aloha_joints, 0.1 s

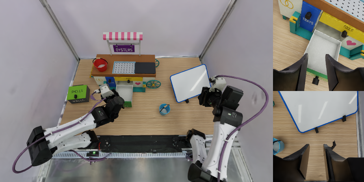R joints -26 40 55 -52 -21 -16, 207 -351 234, 82 -1 -57, 0 -100 1, 31. L joints -54 59 36 -11 -61 -49, 266 166 179, 94 18 -28, 27 -92 30, 34. Camera -116 13 863, 51 2 -86, -1 -100 -2
[-0.942, 1.034, 0.621, -0.191, -1.063, -0.856, 0.39, -0.452, 0.702, 0.953, -0.913, -0.359, -0.272, 0.35]

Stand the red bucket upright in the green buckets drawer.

[-0.750, 1.109, 0.821, -0.320, -0.957, -0.996, 0.39, -0.452, 0.702, 0.953, -0.913, -0.359, -0.272, 0.36]
